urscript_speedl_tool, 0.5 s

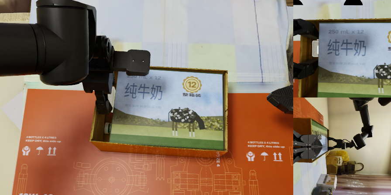R 268 654 211, -98 -2 18, 18 0 98, 0. L -116 759 253, 0 100 0, -7 0 -100, 62. Camera 845, -2 95 31, 100 2 0

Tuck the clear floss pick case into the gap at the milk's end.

speedl(in_tool([0.000, 0.000, 0.000, 0.00, 0.00, 0.00]), a=5) # right
rq_move(255) # right
speedl(in_tool([-0.038, -0.011, -0.154, -0.01, 0.14, -0.02]), a=5) # left
rq_move(107) # left
